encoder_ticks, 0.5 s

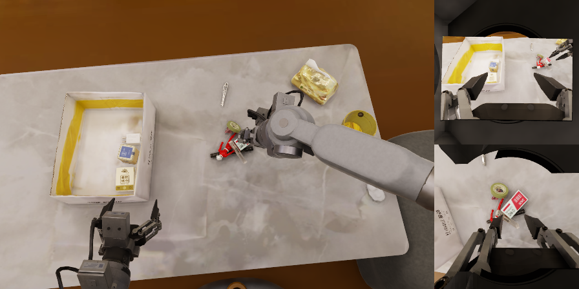R joints 14 62 -77 72 153 -18 43, 577 -77 71, 20 19 -96, -26 -94 -24, 48. L joints 82 -38 -16 -136 -58 32 -40, 419 219 229, 80 -11 -58, -14 -99 0, 98. Camera 317 37 955, 29 -3 -96, -10 -100 0
2210,2754,1172,2866,3791,1842,2541,48,2978,1615,1866,499,1387,2409,1595,98

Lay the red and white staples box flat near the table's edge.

2119,2754,1351,2807,3866,1934,2675,49,2978,1615,1866,499,1387,2409,1595,98
